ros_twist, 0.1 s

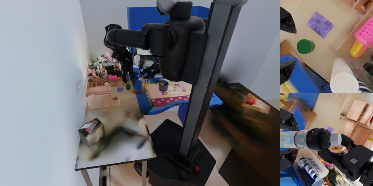R 350 -85 121, 64 51 -58, 77 -43 47, 38. L 433 22 81, 1 -3 -100, -4 -100 3, 59. Camera -418 845 795, 54 -61 -58, -75 -66 0

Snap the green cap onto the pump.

right_twist: {linear: {x: 0.000, y: 0.000, z: 0.000}, angular: {x: 0.00, y: 0.00, z: 0.00}}
right_gripper: {position: 0.000}
left_twist: {linear: {x: 0.004, y: 0.010, z: -0.017}, angular: {x: 0.09, y: -0.04, z: 0.01}}
left_gripper: {position: 0.060}
